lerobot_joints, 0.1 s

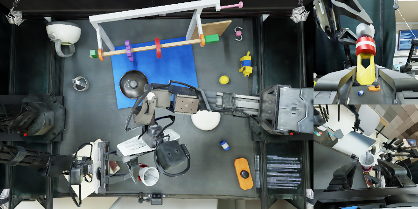R joints -7 24 -28 66 96 -122, -143 18 322, -91 1 -42, -21 85 48, 62. L joints -38 7 54 144 87 -162, -146 70 244, 0 -94 34, -100 0 -1, 32. Camera 3 -10 870, 6 1 -100, 0 -100 -1
{"right_j1.pos": -7.3, "right_j2.pos": 24.1, "right_j3.pos": -27.7, "right_j4.pos": 65.9, "right_j5.pos": 95.7, "right_j6.pos": -121.9, "right_grip.pos": 99, "left_j1.pos": -38.0, "left_j2.pos": 7.0, "left_j3.pos": 53.8, "left_j4.pos": 144.2, "left_j5.pos": 87.0, "left_j6.pos": -162.0, "left_grip.pos": 50}

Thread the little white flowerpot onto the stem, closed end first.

{"right_j1.pos": -8.9, "right_j2.pos": 23.9, "right_j3.pos": -30.2, "right_j4.pos": 66.3, "right_j5.pos": 98.4, "right_j6.pos": -120.7, "right_grip.pos": 100, "left_j1.pos": -38.0, "left_j2.pos": 7.0, "left_j3.pos": 53.8, "left_j4.pos": 144.2, "left_j5.pos": 87.0, "left_j6.pos": -162.0, "left_grip.pos": 32}
